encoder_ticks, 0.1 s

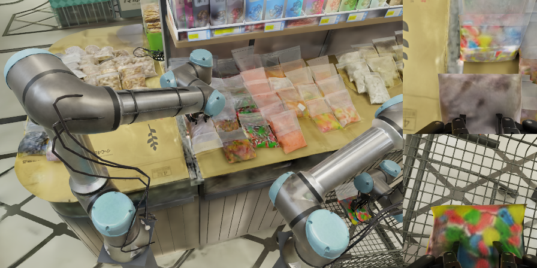R joints 29 -32 110 -163 -93 -89, 354 -696 -272, -10 6 -99, -48 87 10, 46. L joints 49 -88 112 -114 -90 -245, 442 93 157, 0 0 -100, 41 -91 -1, 36. Camera -319 22 924, 67 6 -74, 9 -100 1
2382,1689,3300,194,986,1031,46,2602,1047,3327,749,1025,-743,36

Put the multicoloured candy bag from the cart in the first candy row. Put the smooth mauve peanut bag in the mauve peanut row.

2382,1669,3309,203,987,1030,6,2602,1045,3326,750,1025,-743,0
